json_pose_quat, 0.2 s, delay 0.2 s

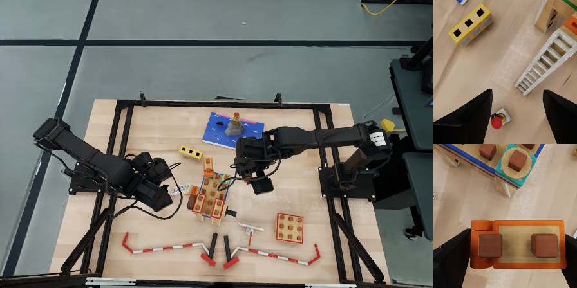R -17 -81 188, -4 33 -94, 96 27 5, 63. L -53 203 185, 33 -32 -89, -86 -50 -14, 42. Camera -307 13 1034, 42 1 -91, 2 -100 0
{"right": {"position": [-0.017, -0.081, 0.188], "rotation": [0.117, -0.591, -0.789, -0.120], "gripper": 0.063}, "left": {"position": [-0.053, 0.203, 0.185], "rotation": [0.053, 0.834, -0.499, 0.227], "gripper": 0.042}}

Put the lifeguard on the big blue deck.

{"right": {"position": [-0.016, -0.066, 0.198], "rotation": [0.118, -0.633, -0.753, -0.140], "gripper": 0.022}, "left": {"position": [-0.051, 0.220, 0.172], "rotation": [0.068, 0.841, -0.473, 0.253]}}
